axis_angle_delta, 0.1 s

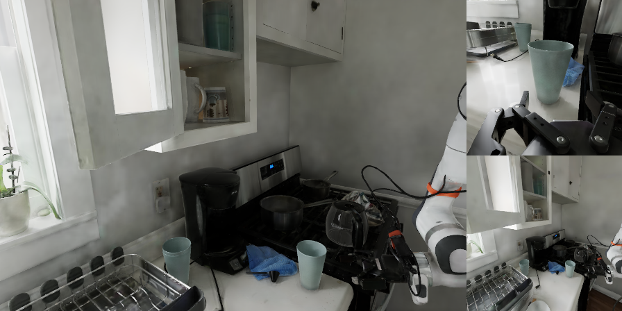R 378 -60 74, 85 50 -19, 51 -86 1, 88. Camera 90 624 584, 73 -65 -22, -67 -74 -2

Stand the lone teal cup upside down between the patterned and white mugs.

position: 2.9 1.5 -1.2; rotation: -0.56 0.60 0.57 1.6
